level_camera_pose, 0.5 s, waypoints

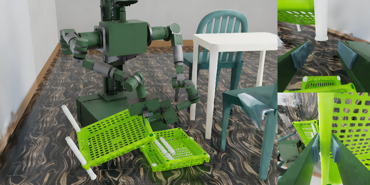R 39 711 1505, 15 95 28, -95 21 -21, 20. L 58 768 1661, -93 35 -13, -24 -28 93, 60. Camera 1111, 0 34 94, 100 0 0
R510678626515595528405521479020 L515692665407535487476472593060

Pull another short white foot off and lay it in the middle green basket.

R510676627515595529405521479000 L510691663406532487477472593045
